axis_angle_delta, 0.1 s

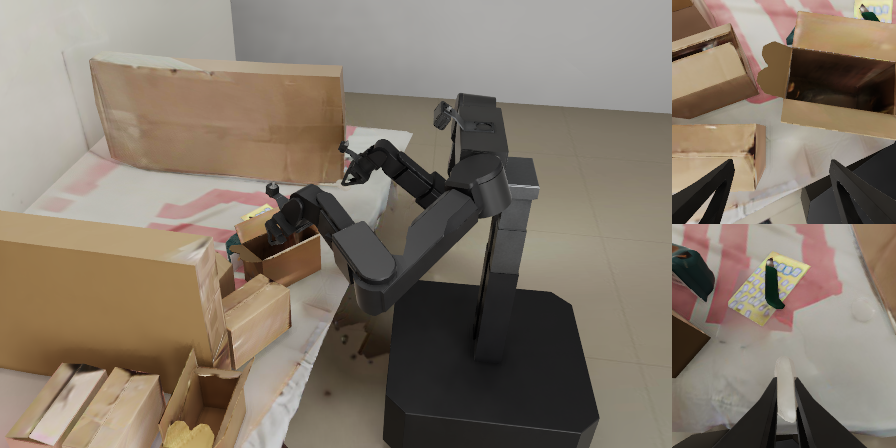R 379 -241 181, 68 -6 -74, -10 -99 -1, 13. L 483 194 269, 45 -29 -85, -54 -84 0, 78. Camera 144 1502 1220, 12 -82 -56, -99 -15 0

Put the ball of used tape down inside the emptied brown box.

right position: 1.6 2.8 1.3; rotation: -0.09 -0.23 0.97 8.7; gripper: 1.0
left position: 0.0 0.0 0.0; gripper: 8.0
